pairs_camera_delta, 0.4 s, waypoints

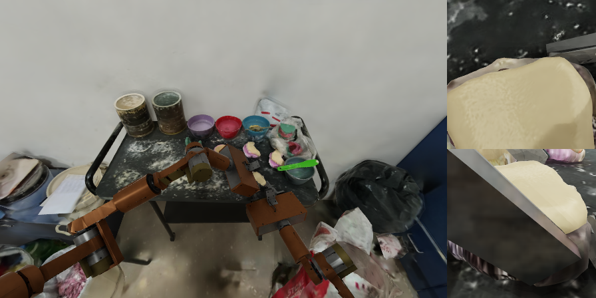R 126 133 668, -27 -53 80, 96 -22 18, 55. L 121 103 674, 69 35 63, 25 71 -66, 71. Base. Camera 593, -2 -69 -73

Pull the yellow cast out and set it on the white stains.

R: position x=+0 y=+0 z=+0 rotation rx=-0.1 ry=+0.0 rz=+0.0 grip=-3 | L: position x=+0 y=+0 z=+4 rotation rx=-0.1 ry=-0.1 rz=-0.1 grip=-1 | base forward=+0 left=+0 turn_left=+0.0
